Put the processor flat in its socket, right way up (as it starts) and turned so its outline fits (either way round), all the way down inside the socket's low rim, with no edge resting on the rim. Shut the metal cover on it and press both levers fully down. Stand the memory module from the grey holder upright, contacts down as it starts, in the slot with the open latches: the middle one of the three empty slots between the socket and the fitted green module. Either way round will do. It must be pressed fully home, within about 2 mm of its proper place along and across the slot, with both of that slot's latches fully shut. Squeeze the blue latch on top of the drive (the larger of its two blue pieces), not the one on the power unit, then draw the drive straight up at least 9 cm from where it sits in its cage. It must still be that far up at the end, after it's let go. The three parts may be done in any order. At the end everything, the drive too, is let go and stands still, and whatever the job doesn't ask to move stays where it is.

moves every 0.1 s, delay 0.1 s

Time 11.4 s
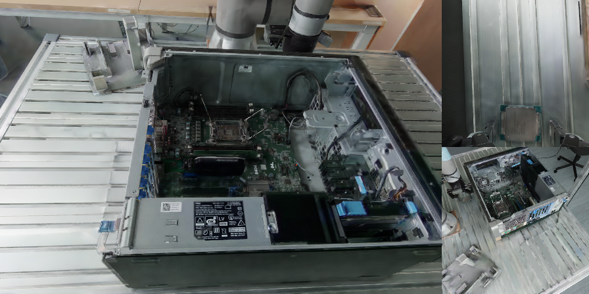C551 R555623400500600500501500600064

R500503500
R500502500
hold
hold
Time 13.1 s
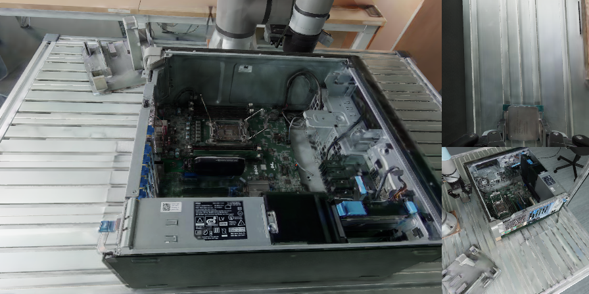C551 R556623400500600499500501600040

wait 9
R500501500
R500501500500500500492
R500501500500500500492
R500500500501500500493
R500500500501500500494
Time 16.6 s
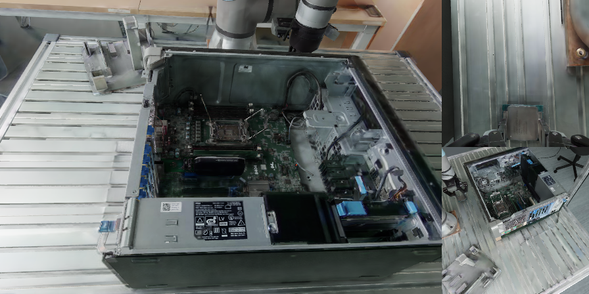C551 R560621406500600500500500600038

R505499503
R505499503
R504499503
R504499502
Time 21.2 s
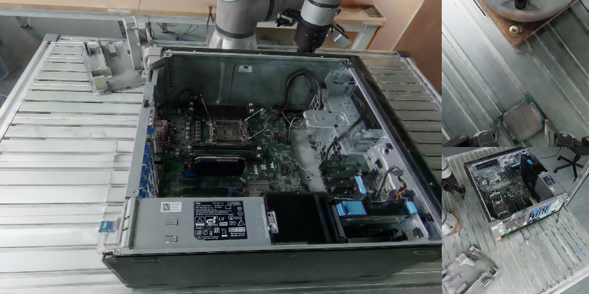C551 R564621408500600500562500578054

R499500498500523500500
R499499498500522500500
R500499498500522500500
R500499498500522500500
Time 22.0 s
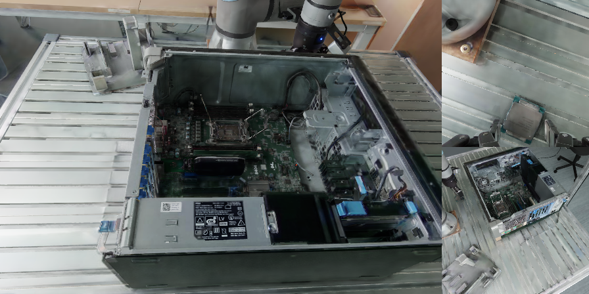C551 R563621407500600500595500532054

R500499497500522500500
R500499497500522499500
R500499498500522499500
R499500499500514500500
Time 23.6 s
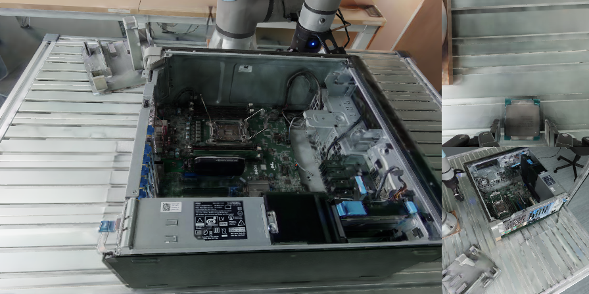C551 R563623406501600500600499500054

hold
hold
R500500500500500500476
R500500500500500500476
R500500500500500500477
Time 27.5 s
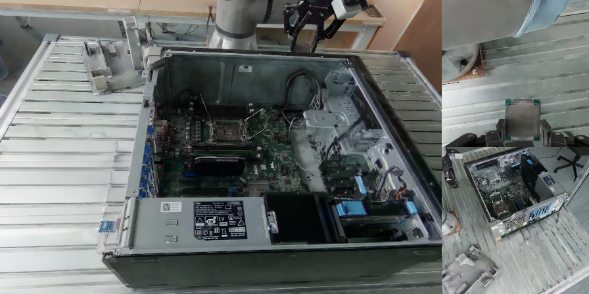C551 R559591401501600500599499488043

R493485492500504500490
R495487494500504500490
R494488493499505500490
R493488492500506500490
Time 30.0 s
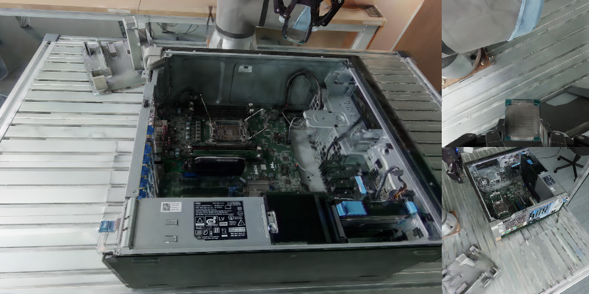C551 R548577389501600500590499457043

R491493490500508500490
R492494490499508500490
R491495489500509500490
R490495487500510500490
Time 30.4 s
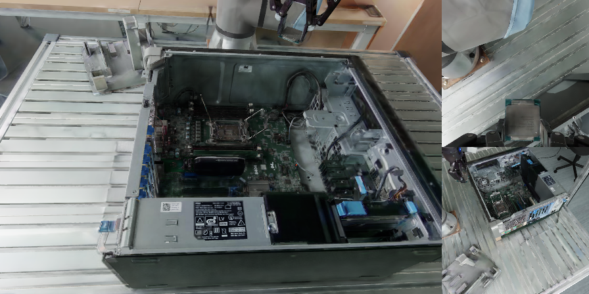C551 R544575385501600500585499447043

R490495487500509500490
R491496490499508500490
R491496489499508500490
R490497489500509500490
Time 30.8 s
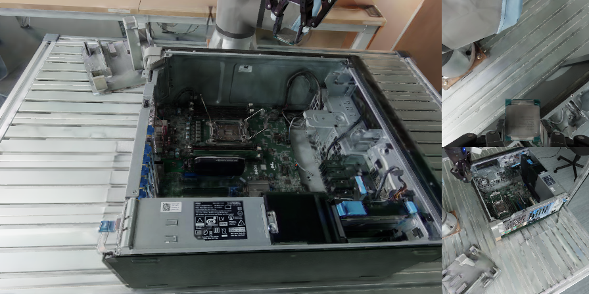C551 R541573381501600500580499440043

R490497487500509500490
R489498487500509500490
R491497489500508500490
R490499489500509500490
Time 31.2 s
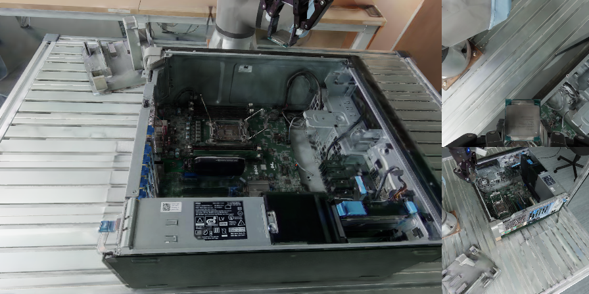C551 R537572377501600500572499430043

R490500489500509500490
R489502487499510500490
R490502487499509500490
R492501489500508500490
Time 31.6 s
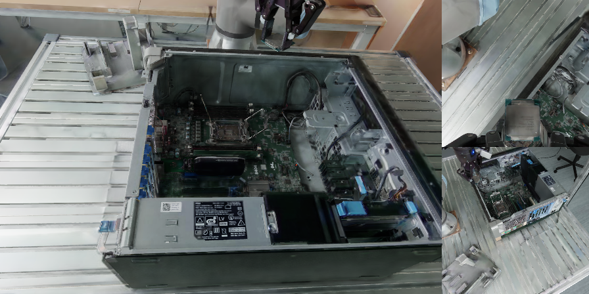C551 R533573372501600499563499422043

R491503490500508500490
R490504489500508500490
R489506488500509500490
R490507489500509500490
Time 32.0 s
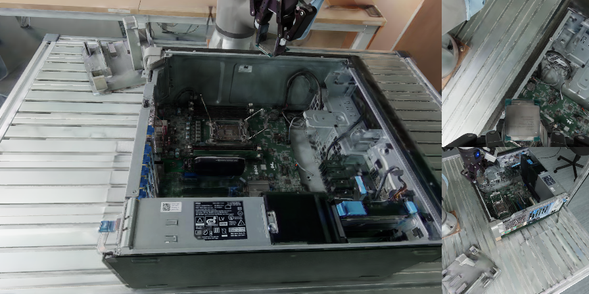C551 R530574368501600499555499417043

R492505491500509500490
R491505491500508500490
R492507491500508500490
R490508489500509500490
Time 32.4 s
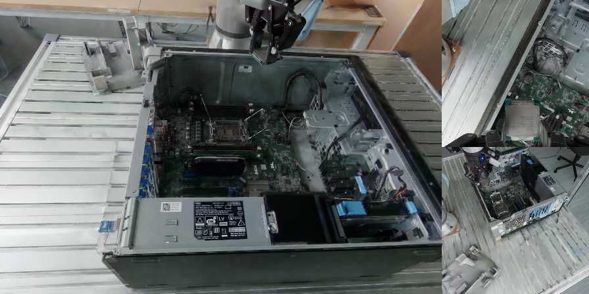C551 R527576365501600499546499411043

R491509489500509500490
R491509490500509500490
R491508490500508500490
R491509490500509500490
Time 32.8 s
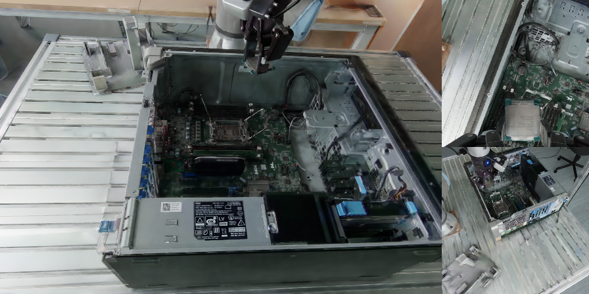C551 R523578361500600499536499407043

R490510490500509500490
R490509489499509500490
R491509491500508500490
R492510491500509500490
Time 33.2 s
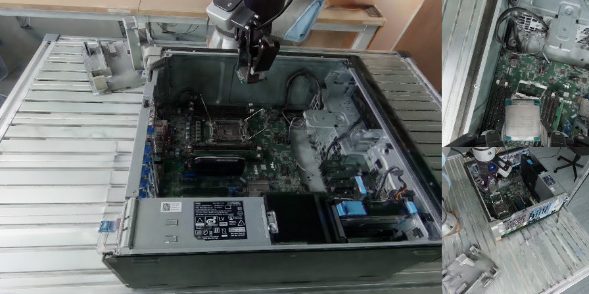C551 R520582357500600499526498403043

R492511492500510500490
R491511492500511500490
R491511492500510500490
R494508494500507500490
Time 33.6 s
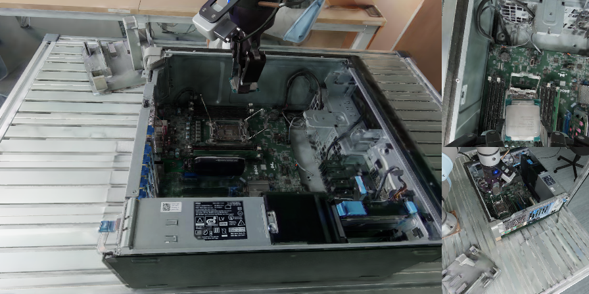C551 R517585354500600499513499401043

R495510495500505500490
R495512496500505500490
R494516496500506500490
R495513497500505500490
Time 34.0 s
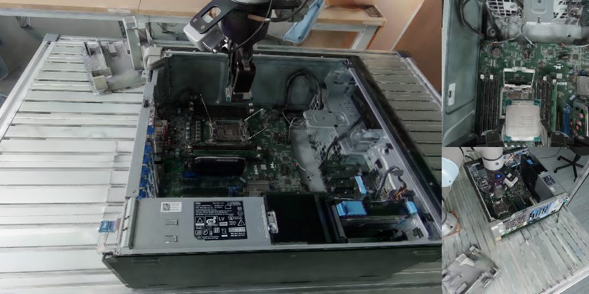C551 R514589352500600498507498400043

R497514498
R498515500
R498518501
R498514501
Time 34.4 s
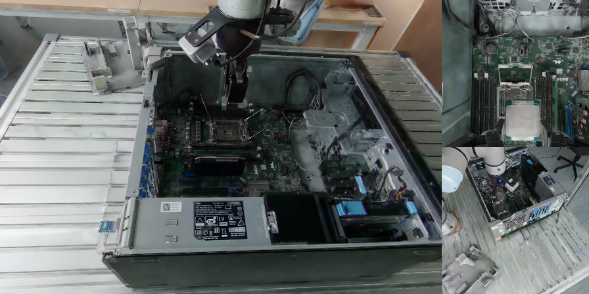C551 R513594351500600498504498400043

R499514502
R500515503
R501517504
R501517503
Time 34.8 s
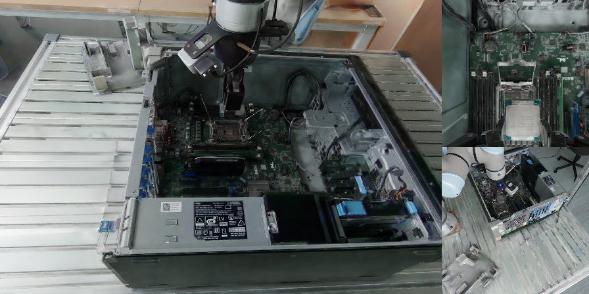C551 R513599352500600498504498400043

R500516504
R500515503
R500513503
R501512502
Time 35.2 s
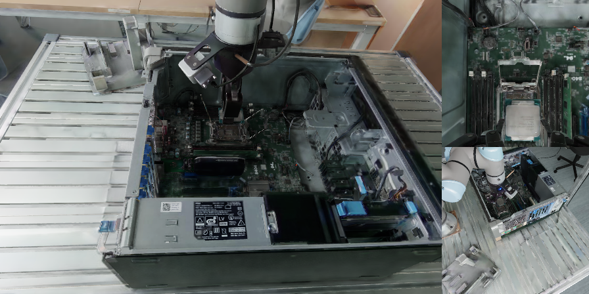C551 R513605353500600498504498400043

R501512502
R500511501
R500510501
R500509501
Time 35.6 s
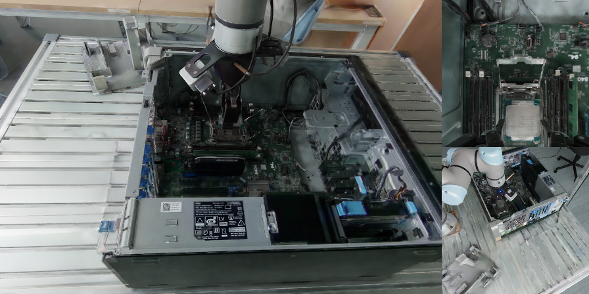C551 R513608353500600498504498400043

R501508501
R501507501
R501506501
R501506501
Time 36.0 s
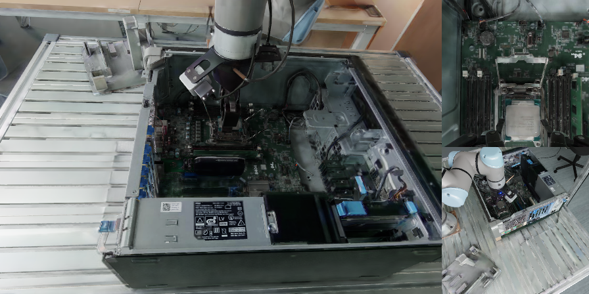C551 R513611353500600498504498400043

R500506501
R500505501
R500505501
R501504501
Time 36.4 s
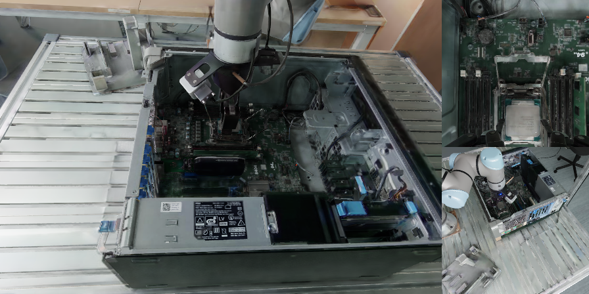C551 R513612353500600498504498400043

R501504502
R501503501
R501504501
R500504501
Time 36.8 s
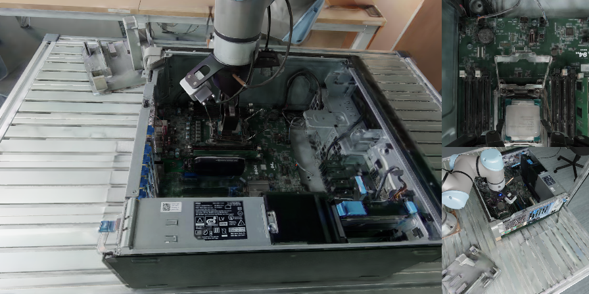C551 R513613353500600498504498400043

R501504501
R500503501
R501503501
R501503501
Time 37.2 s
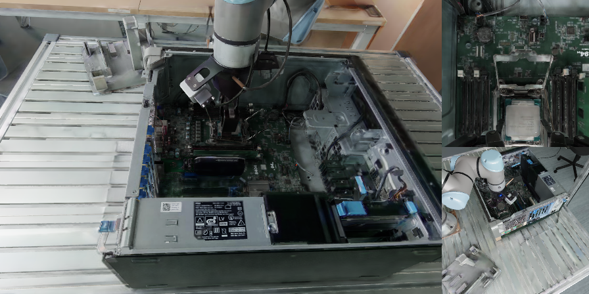C551 R513614353500600498504498400043

R501504501
R500504501
R500503501
hold
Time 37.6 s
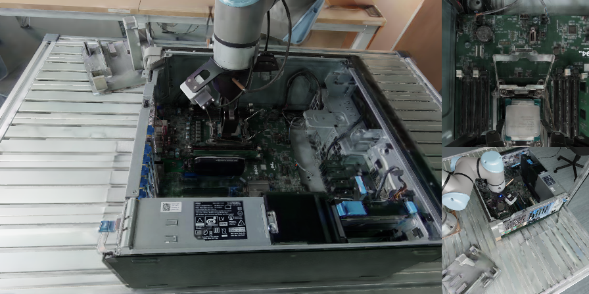C551 R513615353500600498504498400043

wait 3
R500501501
R500502501
R500502501
R500502501
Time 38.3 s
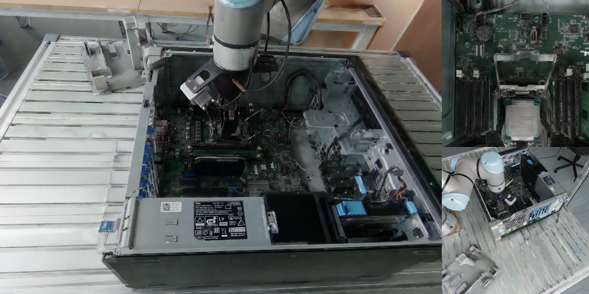C551 R513616354500600498504498400043

R499502501
R499503500
R500502500
R500502500
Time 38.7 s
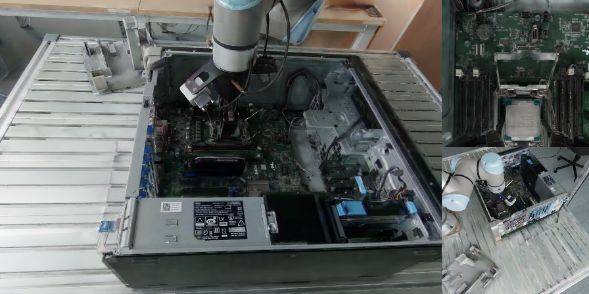C551 R513617354500600498504498400043

R500502500
hold
hold
hold
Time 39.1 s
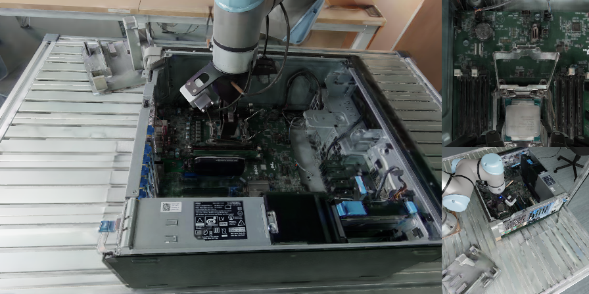C551 R513617354500600498504498400043

hold
R500500501501501500514
hold
hold
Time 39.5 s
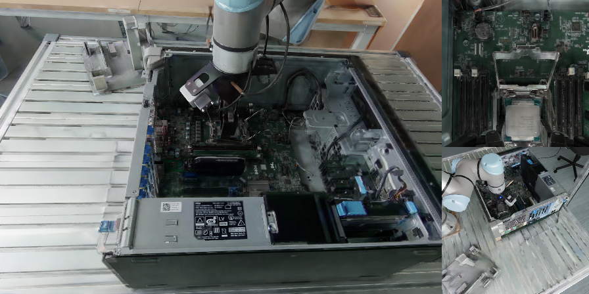C551 R513618355500600500503500400050

R501499498499500500495
R501499497499500500490
R501499497499500500490
hold
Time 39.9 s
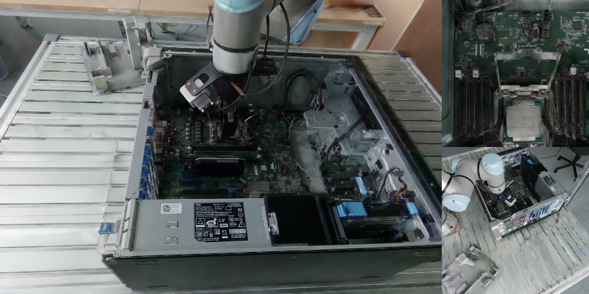C551 R513618354500600499503499400046

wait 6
R500498501
R500496501
R500493502
R499492502
R499490503
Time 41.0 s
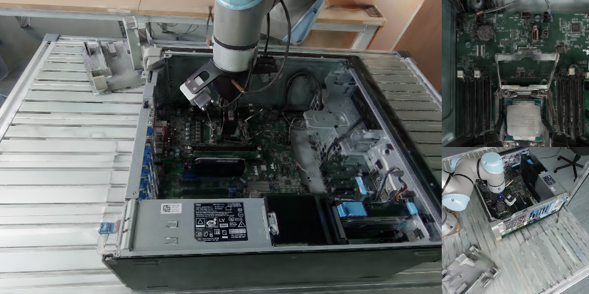C551 R513616354500600499503499400046

R499489503
R500486502
R500484501
R499482499
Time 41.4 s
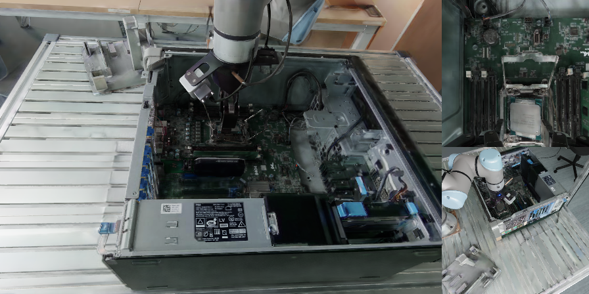C551 R513611355500600499503499400045

R499482499
R499485499
R500491499
R500496499
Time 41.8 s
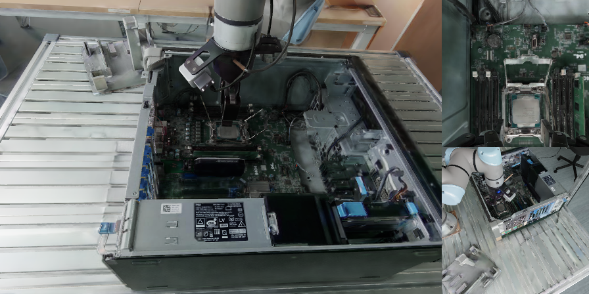C551 R513606355500600499503499400045

hold
hold
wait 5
R505498499500499500485
R511496499500499500485
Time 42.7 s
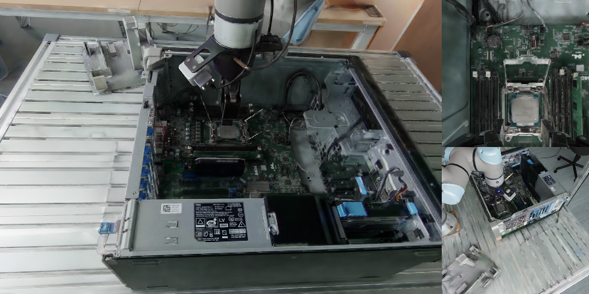C551 R513606355500600499504499400044

R515495499500500500486
R516495500
R512496500
R513495500
